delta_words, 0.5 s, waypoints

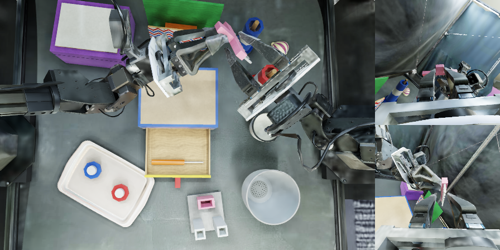R 96 419 171, -73 -8 68, 60 -55 58, 26. L 62 409 181, 85 -34 40, 8 -67 -74, 24. Camera 700, 3 100 8, 100 -3 0

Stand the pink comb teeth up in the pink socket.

R left 1 away 3 tipaway 0 close 26 L right 0 tipaway 0 close 20
